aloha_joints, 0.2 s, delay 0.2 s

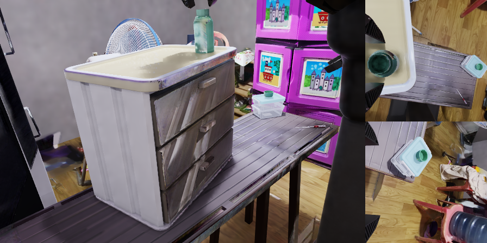R joints 58 -10 -45 -159 -25 46 32, 259 -343 200, 77 21 -60, 27 -96 1, 94. L joints 29 115 67 -125 52 68 -78, 360 233 469, 6 -30 -95, -98 -18 0, 61. Camera -162 733 457, 72 -57 -40, -64 -77 -7
[0.499, 2.001, 1.167, -2.173, 0.901, 1.188, -1.365, 0.64, 1.010, -0.168, -0.777, -2.766, -0.429, 0.799, 0.561, 1.00]

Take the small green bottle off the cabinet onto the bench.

[0.514, 1.987, 1.165, -2.190, 0.909, 1.186, -1.343, 0.63, 1.010, -0.168, -0.777, -2.766, -0.429, 0.799, 0.561, 1.00]
